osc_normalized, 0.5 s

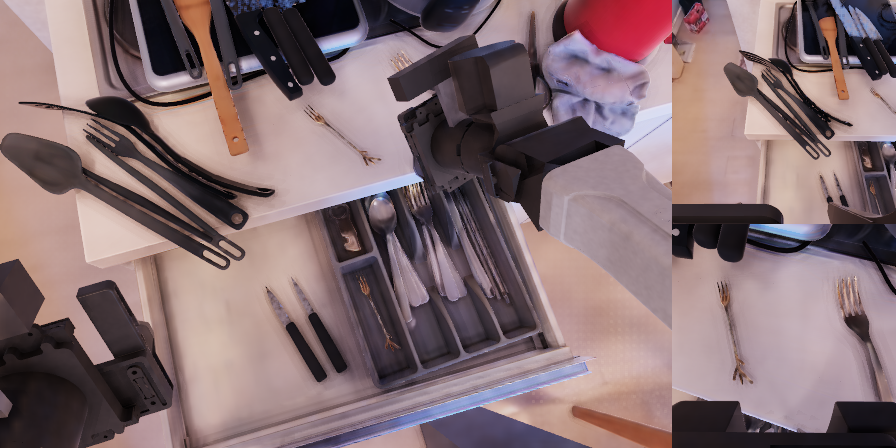R 481 -132 203, 53 21 -82, 31 -95 -3, 20. L 335 218 395, 71 3 -70, 4 -100 0, 74. Camera 287 39 792, 25 -6 -97, -25 -97 0

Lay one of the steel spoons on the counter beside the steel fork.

[-0.302, 0.206, -0.040, 0.020, -0.044, -0.280, 0.47, 0.000, 0.000, 0.000, 0.000, 0.000, 0.000, -1.00]
